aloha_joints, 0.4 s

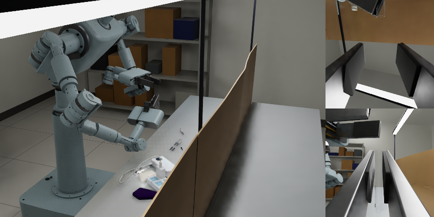R joints 5 56 -7 -79 32 -67 24, 388 -81 300, 8 88 47, 99 -10 1, 9. L joints 19 97 3 -110 56 87 114, 372 -63 367, 94 -33 -8, 33 94 1, 42. Camera 1001 -1676 867, -32 88 -34, 94 34 0
[0.338, 1.697, 0.046, -1.922, 0.982, 1.527, 1.993, 0.48, 0.092, 0.973, -0.131, -1.383, 0.557, -1.162, 0.415, 0.11]

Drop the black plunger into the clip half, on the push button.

[0.266, 1.535, -0.082, -2.041, 0.699, 1.547, 1.842, 0.47, 0.092, 0.973, -0.131, -1.383, 0.557, -1.162, 0.415, 0.04]
